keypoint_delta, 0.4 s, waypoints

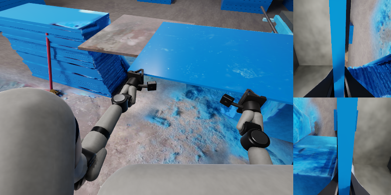R 443 446 450, 36 4 93, 0 -100 5, 11. L -27 455 611, 35 1 94, 1 100 -1, 11. Base. Camera 449, 0 73 68, 100 0 0

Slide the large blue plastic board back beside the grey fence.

R514497494501485501501508499 L516495502503489499503511499 B500500500
